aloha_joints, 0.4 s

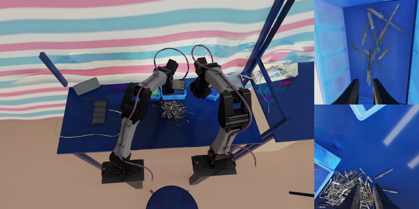R joints 6 102 78 -61 -3 61, 337 -183 106, 7 6 -100, -81 -58 -9, 13. L joints -32 130 103 -45 2 62, 430 -47 46, 24 -19 -95, -97 5 -25, 14. Camera -172 44 973, 48 -1 -88, -6 -100 -2
[-0.564, 2.274, 1.797, -0.780, 0.033, 1.081, 0.16, 0.106, 1.776, 1.354, -1.073, -0.048, 1.059, 0.15]

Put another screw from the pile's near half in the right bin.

[-0.559, 2.231, 1.859, -0.899, 0.036, 1.100, 0.17, 0.230, 1.720, 1.216, -1.069, -0.110, 1.171, 0.15]
